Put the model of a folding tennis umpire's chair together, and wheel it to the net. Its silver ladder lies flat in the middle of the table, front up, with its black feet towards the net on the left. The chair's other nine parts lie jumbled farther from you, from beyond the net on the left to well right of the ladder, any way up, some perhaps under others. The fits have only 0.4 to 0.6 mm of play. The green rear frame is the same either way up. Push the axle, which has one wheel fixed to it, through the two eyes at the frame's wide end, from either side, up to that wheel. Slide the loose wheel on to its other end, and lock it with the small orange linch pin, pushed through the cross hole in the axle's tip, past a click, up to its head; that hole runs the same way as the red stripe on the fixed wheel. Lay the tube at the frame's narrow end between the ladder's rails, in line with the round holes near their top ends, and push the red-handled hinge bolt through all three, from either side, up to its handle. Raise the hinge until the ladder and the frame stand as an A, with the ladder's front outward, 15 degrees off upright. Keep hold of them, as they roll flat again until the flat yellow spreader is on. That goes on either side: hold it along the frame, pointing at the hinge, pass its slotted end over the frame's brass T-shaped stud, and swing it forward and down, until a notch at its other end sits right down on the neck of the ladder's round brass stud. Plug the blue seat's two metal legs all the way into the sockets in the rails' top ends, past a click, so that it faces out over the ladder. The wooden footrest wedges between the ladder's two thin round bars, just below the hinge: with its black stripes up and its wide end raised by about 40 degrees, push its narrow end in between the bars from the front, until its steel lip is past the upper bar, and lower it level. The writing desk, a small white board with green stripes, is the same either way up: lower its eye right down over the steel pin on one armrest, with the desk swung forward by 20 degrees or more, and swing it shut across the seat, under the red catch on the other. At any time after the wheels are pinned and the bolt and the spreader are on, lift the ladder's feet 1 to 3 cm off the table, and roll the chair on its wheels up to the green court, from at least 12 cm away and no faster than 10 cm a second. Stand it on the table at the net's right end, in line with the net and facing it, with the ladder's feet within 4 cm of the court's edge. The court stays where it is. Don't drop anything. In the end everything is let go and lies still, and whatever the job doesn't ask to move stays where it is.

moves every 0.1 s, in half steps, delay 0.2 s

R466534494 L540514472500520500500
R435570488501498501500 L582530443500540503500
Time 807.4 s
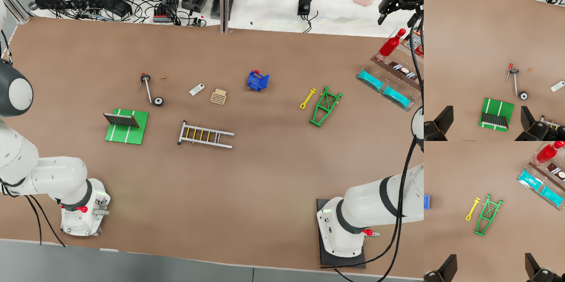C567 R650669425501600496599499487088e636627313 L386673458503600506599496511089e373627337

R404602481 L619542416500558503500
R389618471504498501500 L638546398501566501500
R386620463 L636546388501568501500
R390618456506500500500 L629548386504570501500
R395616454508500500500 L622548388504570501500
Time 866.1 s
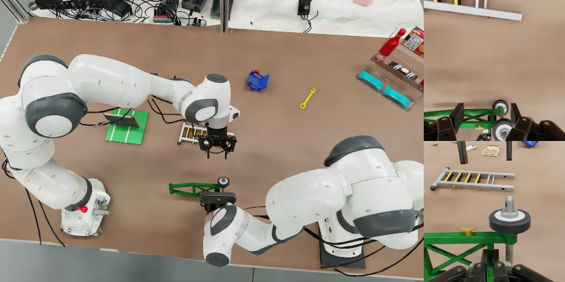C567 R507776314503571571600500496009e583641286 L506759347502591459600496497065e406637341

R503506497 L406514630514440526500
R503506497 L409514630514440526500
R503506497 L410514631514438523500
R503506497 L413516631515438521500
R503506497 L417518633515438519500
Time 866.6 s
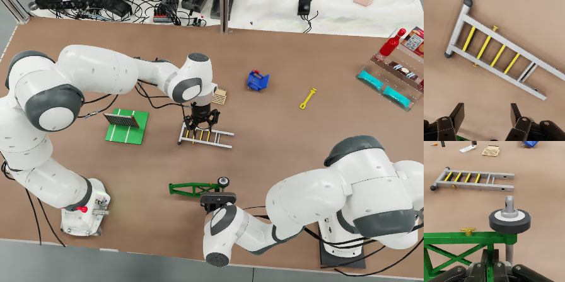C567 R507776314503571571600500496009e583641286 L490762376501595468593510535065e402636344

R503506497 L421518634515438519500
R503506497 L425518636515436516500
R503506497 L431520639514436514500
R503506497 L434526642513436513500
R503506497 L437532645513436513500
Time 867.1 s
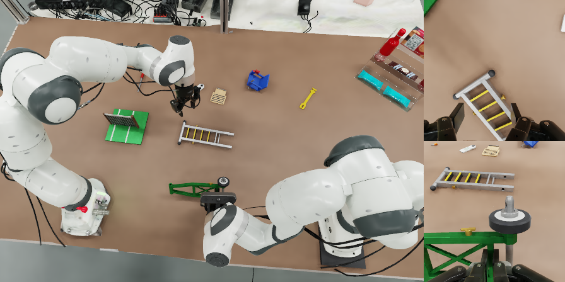C567 R507776314503571571600500496009e583641286 L473765403501598479570515570065e399637348

R503506497 L439536647513436510500
R503506497 L441538649514436509500
R503506497 L441538649513436507500
R503506497 L439536650513436507500
R503506497 L439536653513436504500
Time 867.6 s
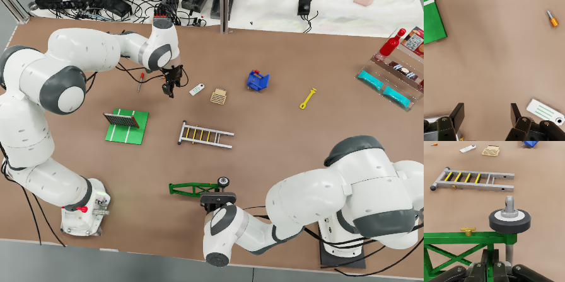C567 R507776314503571571600500496009e583641286 L459767430501599489536510593065e398640354

R503506497 L441538655513434504500
R503506497 L447556641511440503500
R503506497 L457576625510446502500
R503506497 L480570583506464500500
R503506497 L501554547503480500500
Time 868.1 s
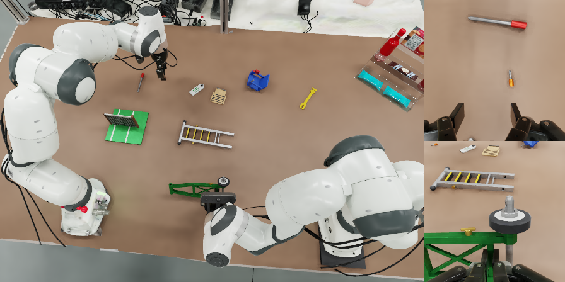C567 R507776314503571571600500496009e583641286 L445770455500600497500503600065e398647363

R503506497 L514534520500490497500
R503506497 L517518509500494497500
R503506497 L515510505
R503506497 L514510500
R503506497 L513512499
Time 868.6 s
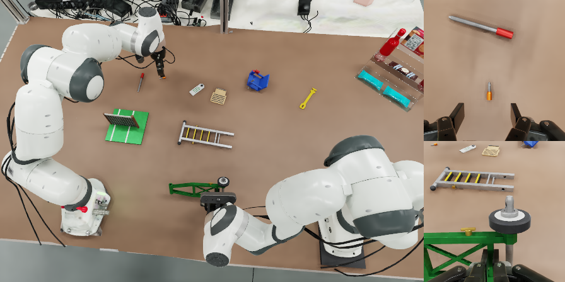C567 R507776314503571571600500496009e583641286 L441778466499600501486499599065e400654369

R503506497 L509512497
R503506497 L506510500
R503506497 L501504501
R503506497
R503506497
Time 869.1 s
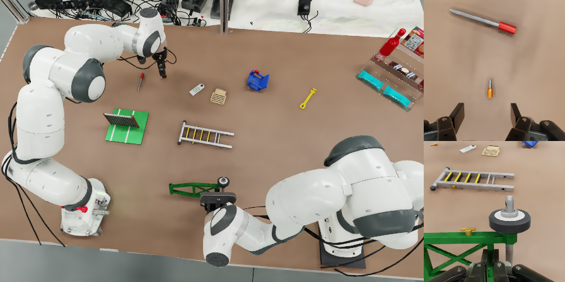C567 R507776314503570571600500496009e583641286 L443779465500600500484500599065e401655369

R503506497 L497496500
R503506497 L496498499
R503506497 L496498499
R503506497 L496498499
R503506497
R503506497
R504506496
R504506496
R504506496
R504506496
R504506496
R503506497
R503506497
R504506496 L500498497499500501464
R504506496 L500498497499500501464
R504506496 L500498497499500501467
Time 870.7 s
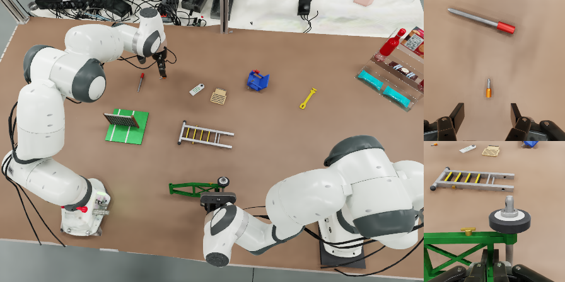C567 R507776314503570571600500496009e583641286 L443779466500600500484500599063e401655370

R504506496 L500498497499500501476
R504506496 L500498497499500501485
R504506496 L500498497499500501494
R504506496
R504506496
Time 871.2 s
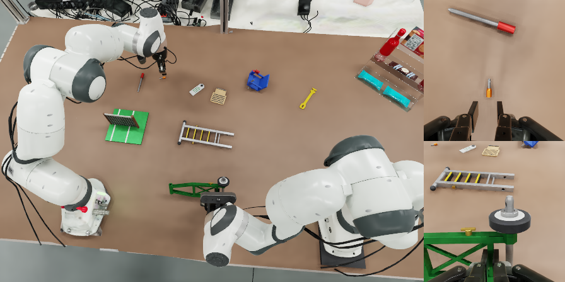C567 R507776314503570571600500496009e583641286 L443779466500600500484500599028e401655370

R504506496
R504506496
R504506496
R504506496
R504506496
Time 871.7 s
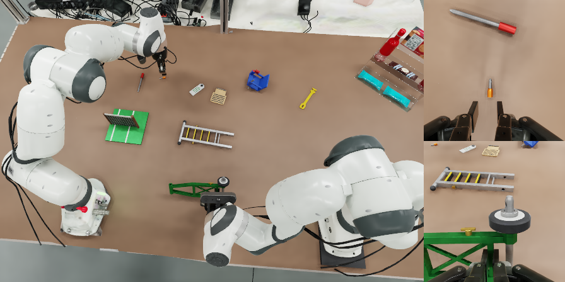C567 R507776314503570571600500496009e583641286 L443779465500600500484500599028e401656370

R504506496
R504506496
R504506496 L499522499
R504506496 L499538499
R504506496 L499542499
R504506496 L500550500
R504506496 L501550504
R504506496 L503546509503502497500
R504506496 L503542509
R504506496 L504538510
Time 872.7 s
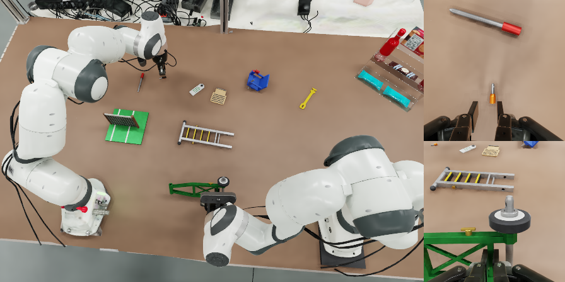C567 R507776314503570571600500496009e583641286 L442784464499600498484502599028e401657371

R504506496 L505536511
R504506496 L505530511
R504506496 L505530511
R504506496 L505528511
R504506496 L507524513
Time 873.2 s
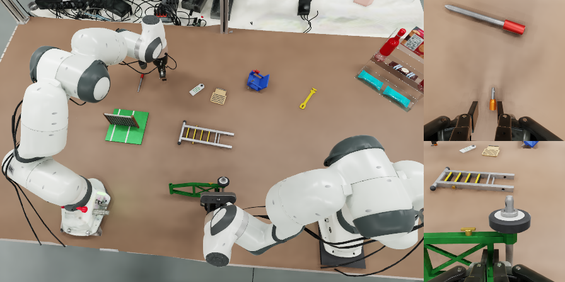C567 R507776314503570571600500496009e583641286 L442788464499600498484502599028e402659372

R504506496 L508522511
R504506496 L508518511
R504506496 L508516511
R504506496 L508516511
R504506496 L508516511
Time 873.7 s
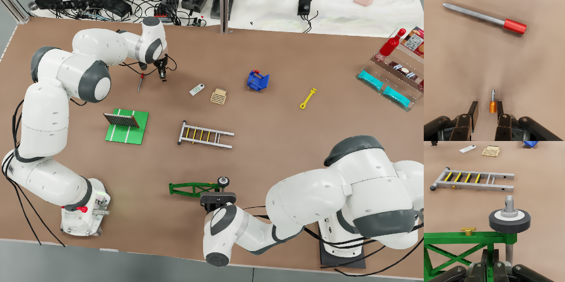C567 R507776314503570571600500496009e583641286 L442789464499600498484502599028e402660372

R504506496 L507514510
R504506496 L506512506
R504506496 L504506504
R504506496 L503500503
R504506496
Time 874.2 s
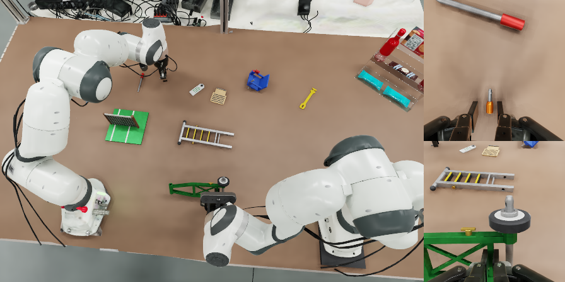C567 R507776314503570571600500496009e583641286 L443791465500600500485500599028e403661373

R504506496
R504506496
R504506496
R504506496
R504506496
R504506496
R504506496
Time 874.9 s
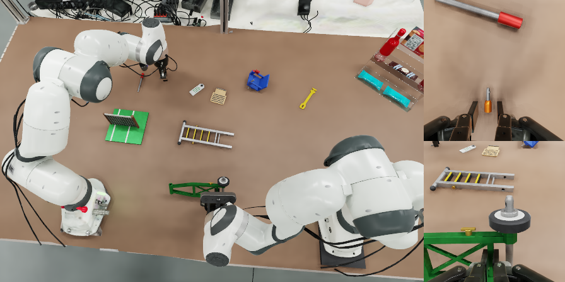C567 R507776314503570571600500496009e583641286 L443791466500600500485500599028e403661373

R504506496
R504506496 L499500499500500500472
R504506496 L499500499500500500472
R504506496 L499500499500500500475
R504506496 L499500499500500500484
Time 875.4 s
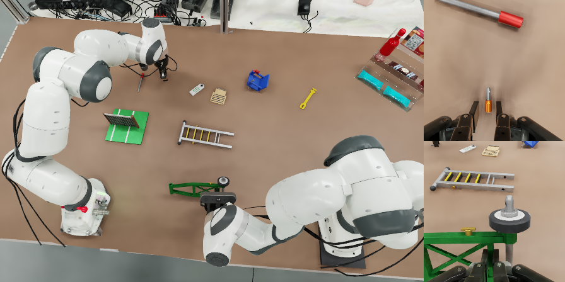C567 R507776314503570571600500496009e583641286 L443792465501600500485500599021e402661373

R504506496 L499500499500500500492
R504506496 L499500499500500500492
R504506496 L499500499500500500492
R504506496
R504506496
R504506496
R504506496
R504506496
R504506496
R504506496
R504506496
R504506496 L500476497
R503506494 L500450497
R503506494 L513434465497520500492
R503506494 L522422431493540498492
R503506494 L533428390487562498492
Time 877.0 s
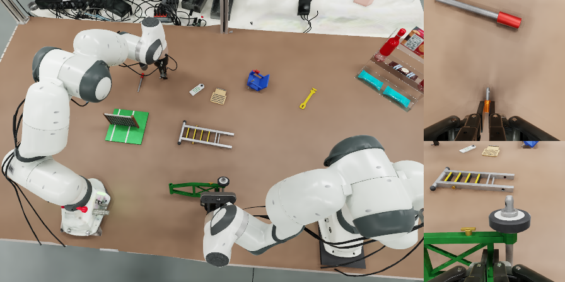C567 R507776314503570571600500496009e583641286 L443790466501600500486500599009e402660372

R503506494 L535438363487574498492
R503506494 L532448352489580497492
R503506494 L527454349489584497492
R503506494 L521454349490586496492
R503506494 L520454353490586496492
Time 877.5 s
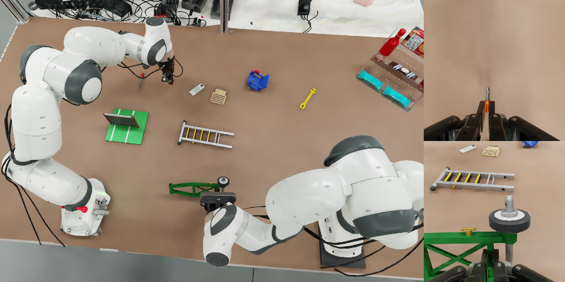C567 R507776314503570571600500496009e583641286 L454780449505600493526505596009e400651365

R503506494 L518454355490586493492
R503506494 L518454357492586491492
R503506494 L519454359492584489492
R503506494 L521454360492584486492
R503506494 L522454359492582483492
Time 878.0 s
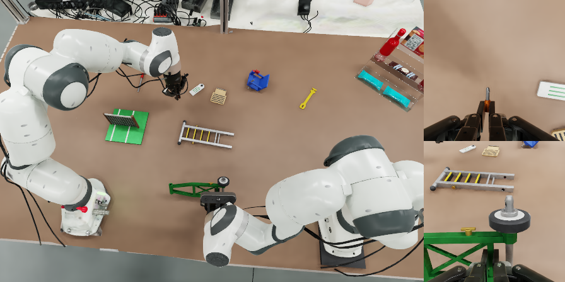C567 R507776314503570571600500496009e583641286 L463775423505599484573507568009e397642357

R503506494 L524456360492582483492
R503506494 L524456360492582480492
R503506494 L525456362493582479492
R503506494 L526456363493580476492
R503506494 L526456366493580476492
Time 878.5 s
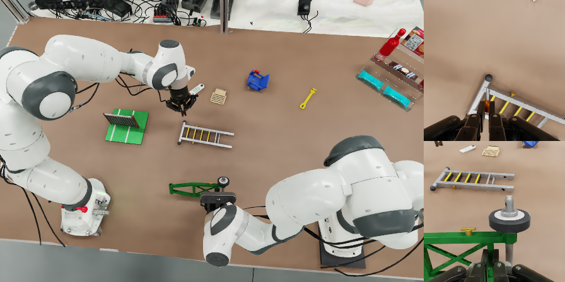C567 R507776314503570571600500496009e583641286 L472769397507597475598498520009e395636348

R503506494 L526456366495580474492
R503506494 L526456369495580474492
R503506494 L526456369495578472492
R503506494 L528456370495578472492
R503506494 L528458370495578469492
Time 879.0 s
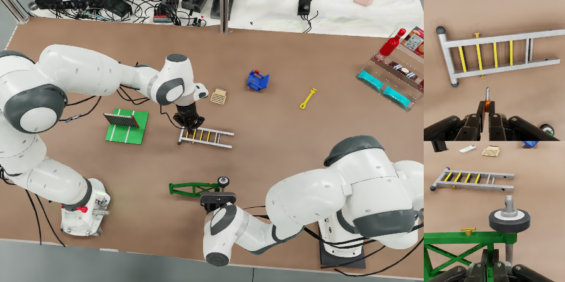C567 R507776314503570571600500496009e583641286 L481763372509594467593480469009e394631339

R503506494 L529458372496578467492
R503506494 L531458370498576466492
R503506494 L532458372498576466492
R503506494 L533458370498576463492
R503506494 L535458369498576463492
